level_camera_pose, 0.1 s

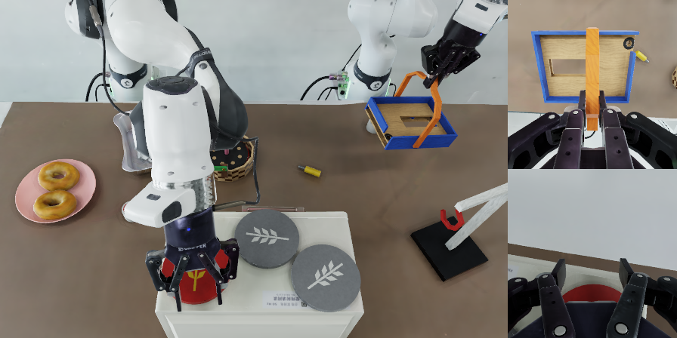R -68 634 206, 10 81 -57, -98 0 -18, 60. L 411 573 673, -13 99 -2, -97 -13 -19, 15. Camera 887, 2 80 59, 100 -3 0
R483659301510581443402500482060 L603643418487599498403487481015

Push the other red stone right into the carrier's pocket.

R483659301510581443402500483060 L603643418487599498403487481000
